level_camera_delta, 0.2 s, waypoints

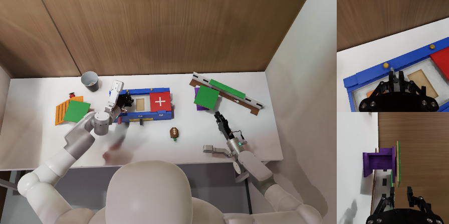R 248 1137 522, -40 0 92, 0 -100 0, 24. L -184 1116 617, 29 52 80, 94 -1 -33, 10. Camera 1228, 1 90 43, 100 -1 0

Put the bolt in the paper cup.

R500500500500498500499 L395480557498478501490
